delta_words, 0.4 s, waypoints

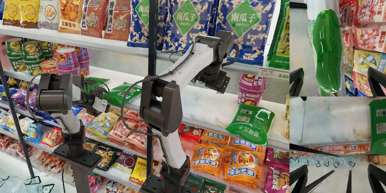R 235 376 790, 13 78 61, 88 20 -44, 91. L -204 570 1014, 55 48 69, -29 88 -37, 97. Camera 605, 0 47 88, 100 0 0

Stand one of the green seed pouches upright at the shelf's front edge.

R right 0 tipaway 0 close 1 L right 5 up 3 away 9 tipaway 2 cw 5 tipright 2 open 1
